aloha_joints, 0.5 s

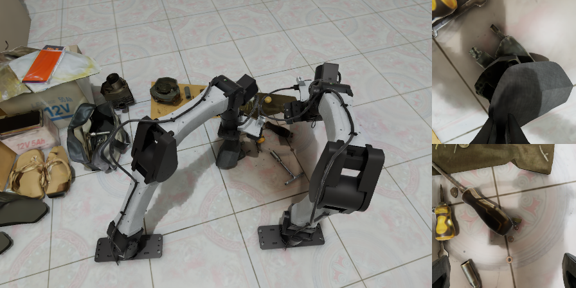R joints -16 86 71 -49 -8 -17, 352 -322 164, 46 2 -89, 6 -100 0, 87. L joints -47 128 122 -76 2 61, 315 -97 119, 7 -12 -99, -95 31 -10, 9. Camera -165 -9 835, 53 -3 -84, -7 -100 -1
[-0.815, 2.242, 2.131, -1.320, 0.037, 1.069, 0.09, -0.271, 1.498, 1.241, -0.862, -0.146, -0.292, 0.88]

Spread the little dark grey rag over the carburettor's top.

[-0.807, 2.401, 2.350, -1.352, -0.040, 1.001, 0.00, -0.271, 1.498, 1.241, -0.862, -0.146, -0.292, 0.90]
